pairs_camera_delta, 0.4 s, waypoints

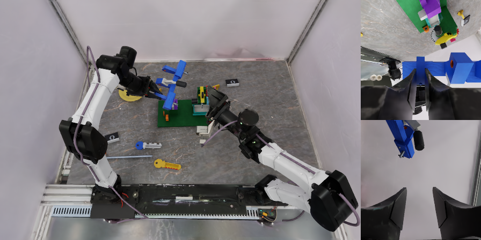R 105 -97 793, -73 -61 31, -16 -28 -95, 49. L -89 -97 868, 49 28 82, 31 -94 14, 12. Camera 962, -3 -48 -88

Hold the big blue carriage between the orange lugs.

R: position x=+5 y=+8 z=+17 rotation rx=-12.1 ry=-7.8 rz=+7.0 | L: position x=-55 y=-8 z=+0 rotation rx=+3.1 ry=+16.0 rz=+1.9 grip=-12
